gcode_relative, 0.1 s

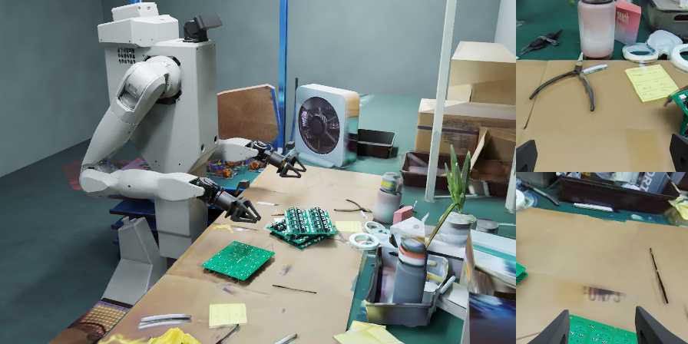R 419 -252 155, 93 -4 -38, 3 -98 18, 44. L 451 231 161, 93 -1 -36, 0 -100 3, 89. Camera 949 -1727 898, -31 89 -34, 94 33 0

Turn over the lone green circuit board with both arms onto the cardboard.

T1 G91 G1 X-9.7 Y-0.3 Z-1.7 A-3.8 B0.0 C0.9 S43.8
T2 G91 G1 X0.0 Y0.0 Z0.0 A0.0 B0.0 C0.0 S89.2
